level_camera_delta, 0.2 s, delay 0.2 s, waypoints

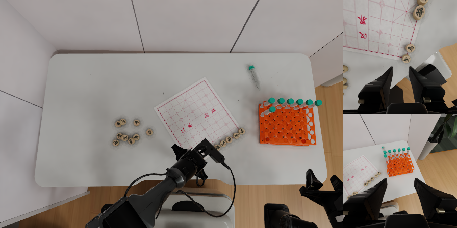R 443 666 -42, 16 67 72, 97 2 -24, 67. L 68 872 1, 3 100 -1, 70 -3 -72, 38. Camera 938, 0 98 22, 100 0 0

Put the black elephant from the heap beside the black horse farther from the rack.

R500500500499499501501 L444488521497428488501
